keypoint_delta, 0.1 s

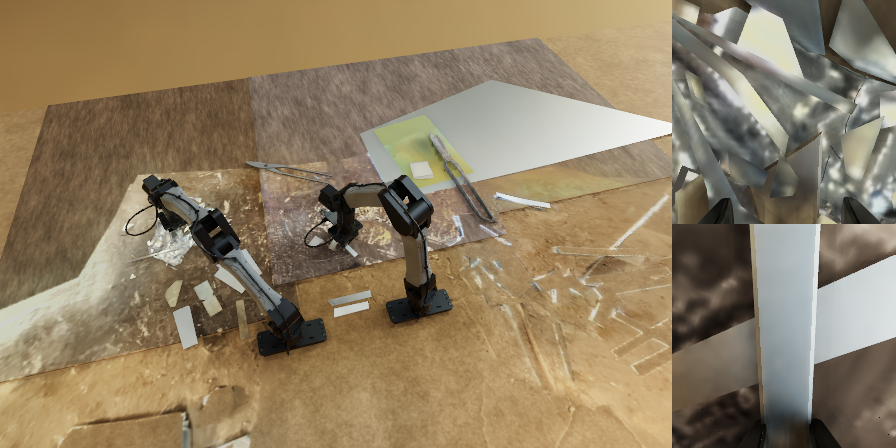R 34 1117 765, 0 100 1, 76 0 65, 16. L -540 1101 827, -14 96 24, 83 -1 55, 40. Camera 1130, 0 80 60, 100 0 0

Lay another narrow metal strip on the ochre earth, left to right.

R501503499505499502497499495 L501498500496499497504499503
